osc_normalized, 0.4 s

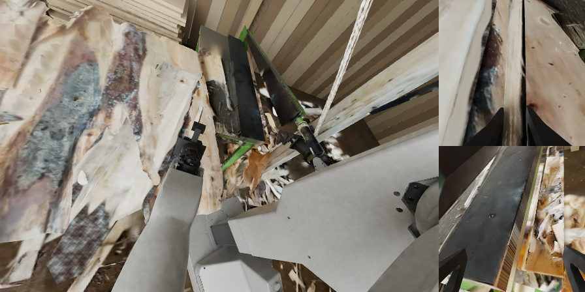R 357 -244 410, 93 -1 -37, -13 -94 -30, 89. L 432 235 352, 70 -43 -56, -53 -85 0, 21. Camera 158 461 885, 34 -51 -79, -37 -85 38

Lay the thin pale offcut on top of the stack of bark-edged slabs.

[0.000, 0.000, 0.000, 0.000, 0.000, 0.000, -0.99, -0.020, 0.042, -0.048, 0.028, 0.050, -0.012, 1.00]
